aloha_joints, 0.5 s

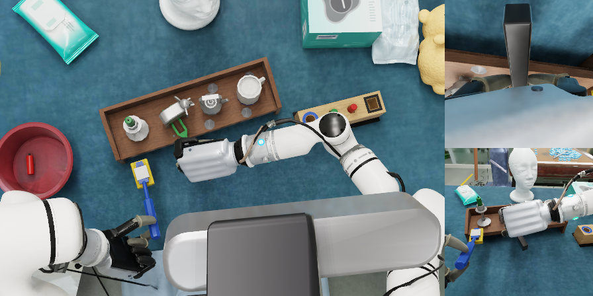R joints 45 -113 70 -49 132 65 19, 377 28 90, 53 25 -81, -42 91 0, 17, tips -6 79 129, -6 122 136, -13 89 82, -31 89 77, -50 95 73. L joints -116 -74 63 -116 113 56 -224, 227 112 163, 49 -82 -30, -48 4 -88, 17, tips -6 73 128, -5 116 135, 6 83 82, 24 84 76, 43 90 74. Camera 210 -16 1111, 15 -2 -99, -12 -99 0
[-2.019, -1.296, 1.096, -2.018, 1.969, 0.969, -3.907, 0.18, -0.006, 0.073, 0.128, -0.005, 0.116, 0.135, 0.006, 0.083, 0.082, 0.024, 0.084, 0.076, 0.043, 0.090, 0.074, 0.792, -1.970, 1.227, -0.847, 2.297, 1.132, 0.337, 0.17, -0.006, 0.079, 0.129, -0.006, 0.122, 0.136, -0.013, 0.089, 0.082, -0.031, 0.089, 0.077, -0.050, 0.095, 0.073]

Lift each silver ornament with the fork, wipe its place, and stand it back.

[-2.019, -1.296, 1.096, -2.018, 1.969, 0.969, -3.907, 0.00, -0.006, 0.073, 0.128, -0.005, 0.116, 0.135, 0.006, 0.083, 0.082, 0.024, 0.084, 0.076, 0.043, 0.090, 0.074, 0.444, -1.837, 1.074, -1.423, 2.167, 0.908, 0.565, 0.00, -0.006, 0.078, 0.129, -0.006, 0.121, 0.135, -0.014, 0.089, 0.083, -0.031, 0.089, 0.077, -0.050, 0.095, 0.073]
